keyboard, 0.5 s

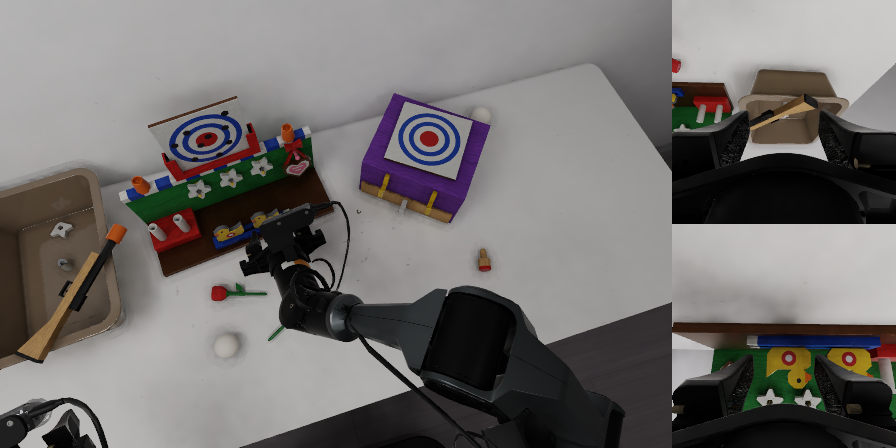R -111 715 287, -33 56 76, -92 1 -40, 60. L -344 557 -34, -31 78 55, -89 -3 -46, 61. Camera 767, 0 92 39, 100 0 0

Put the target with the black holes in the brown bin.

R> d50 r30 s20 k6 q6 j1 x1 L> x17
